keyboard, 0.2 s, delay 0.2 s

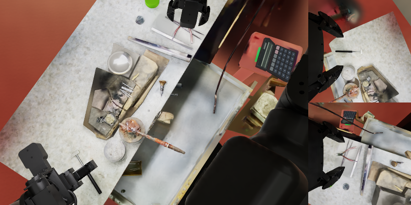R 122 798 483, 0 100 -1, -98 0 19, 95. L -243 761 -82, -5 100 7, 80 0 59, 105. Camera 875, 0 98 20, 100 0 0

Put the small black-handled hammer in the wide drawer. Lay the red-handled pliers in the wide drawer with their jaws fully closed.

R> f18 s1 l2 x1 L> a1 f27 w3 i1 j1 x56
